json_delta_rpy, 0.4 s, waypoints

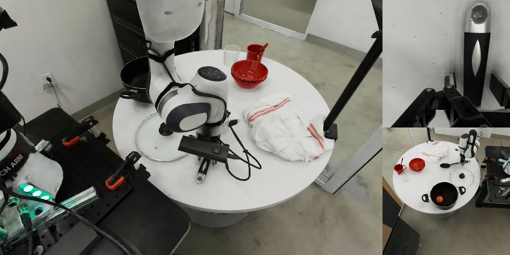R 402 -204 15, -1 0 -100, -31 95 1, 50. Camera 66 -430 648, 49 43 -76, 62 -78 -4

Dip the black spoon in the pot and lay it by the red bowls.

{"arm": {"position": {"x": -0.3, "y": 0.0, "z": 2.1}, "grip": 0.11}}
